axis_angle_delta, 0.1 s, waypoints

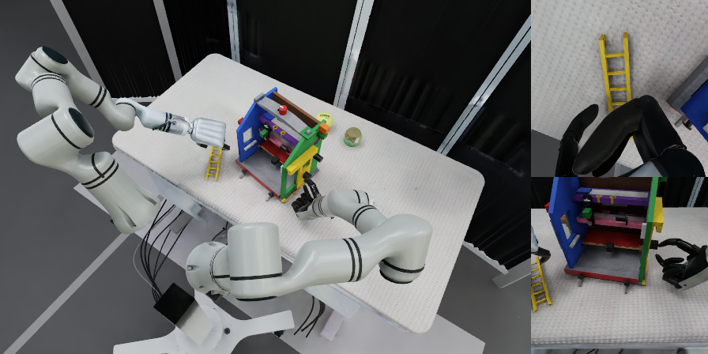R 406 -117 74, 82 57 0, 0 0 -100, 30, tips -17 96 111, -32 122 134, -29 87 77, -41 86 60, -60 81 54. L 360 209 73, -1 6 -100, 43 -90 -6, 51, tips 20 88 120, 43 129 141, 36 84 80, 48 85 63, 64 81 53. Camera -136 -338 976, 46 31 -83, 57 -82 0

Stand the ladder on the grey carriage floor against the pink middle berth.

right position: -0.1 0.0 0.0; rotation: -0.28 -0.86 0.41 0.1; gripper: 3.5; thumb: 0.0 0.1 -0.1; index: 0.0 -0.1 0.0; middle: 0.0 0.0 0.0
left position: 0.2 0.4 -0.8; rotation: -0.71 0.25 0.66 4.1; gripper: 5.8; thumb: 0.0 0.0 -0.1; index: 0.0 -0.1 0.0; little: 0.0 0.0 0.0
